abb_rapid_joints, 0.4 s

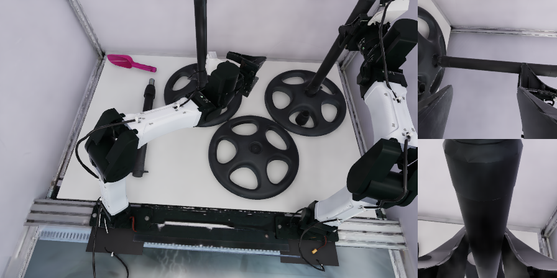R joints -14 95 85 11 -22 1, 526 -372 367, 99 14 1, 14 -99 0, 37. L joints -47 110 84 15 -19 -90, 427 -111 282, 88 -45 -15, 10 -12 99, 76. Camera -107 9 825, 46 2 -89, 6 -100 0
T_ROB_R: MoveAbsJ [-14.0,95.3,85.1,10.8,-22.0,1.0], vmax, fine, tool0;
T_ROB_R: g_MoveTo 36.8;
T_ROB_L: MoveAbsJ [-46.8,109.5,84.5,15.3,-19.0,-89.7], vmax, fine, tool0;
T_ROB_L: g_MoveTo 76.3;

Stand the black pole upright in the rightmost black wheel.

T_ROB_R: MoveAbsJ [-13.9,95.5,83.3,12.3,-22.3,0.9], vmax, fine, tool0;
T_ROB_R: g_MoveTo 0.0;
T_ROB_L: g_MoveTo 76.5;
